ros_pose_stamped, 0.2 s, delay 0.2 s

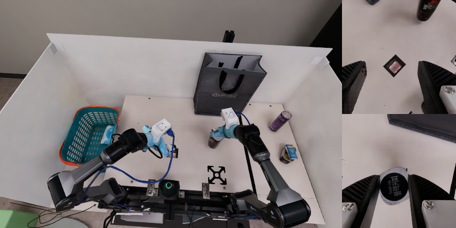R 295 -195 348, 52 16 -84, 29 -96 0, 38. L 205 62 378, 41 -46 -79, -74 -67 0, 69. Camera -152 38 1113, 56 2 -83, 6 -100 2
right_pose: {position: {x: 0.2949, y: -0.1951, z: 0.3482}, orientation: {x: -0.948, y: -0.142, z: -0.281, w: 0.043}}
right_gripper: {position: 0.0380}
left_pose: {position: {x: 0.2046, y: 0.0620, z: 0.3780}, orientation: {x: 0.865, y: -0.382, z: 0.298, w: 0.133}}
left_gripper: {position: 0.0694}

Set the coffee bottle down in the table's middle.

right_pose: {position: {x: 0.2699, y: -0.1268, z: 0.3274}, orientation: {x: -0.924, y: -0.252, z: -0.276, w: 0.074}}
right_gripper: {position: 0.0000}
left_pose: {position: {x: 0.2045, y: 0.0618, z: 0.3778}, orientation: {x: 0.865, y: -0.382, z: 0.298, w: 0.133}}
